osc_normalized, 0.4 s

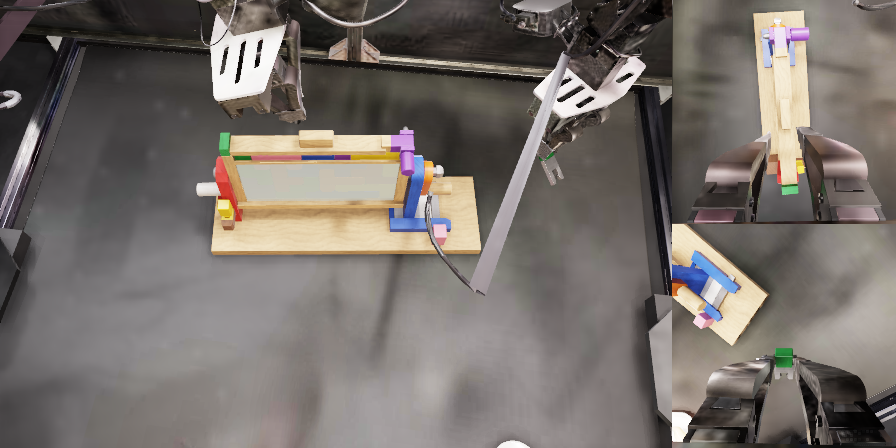R 235 -245 109, -13 17 -98, 69 -69 -21, 15. L 172 39 240, -1 -31 -95, -100 -5 2, 20. Camera -168 -42 699, 42 5 -90, 11 -99 -1

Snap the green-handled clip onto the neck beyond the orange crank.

[-0.070, 0.183, 0.133, 0.326, -0.204, 0.271, 1.00, 0.000, 0.000, 0.000, 0.000, 0.000, 0.000, 0.43]
